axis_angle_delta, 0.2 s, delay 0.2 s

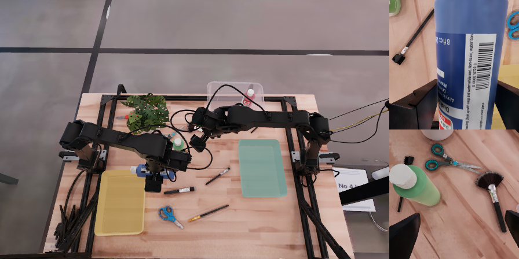R 94 -1 189, 26 44 -86, 83 -56 -4, 77. L -62 164 176, -2 13 -99, -100 3 3, 48. Camera -296 18 1035, 43 0 -90, 1 -100 0

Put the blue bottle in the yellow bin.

right position: -4.2 4.4 -0.3; rotation: 0.18 -0.20 0.96 18.7; gripper: 7.8
left position: -3.9 8.3 -4.0; rotation: 0.11 -0.18 0.98 38.1; gripper: 0.5
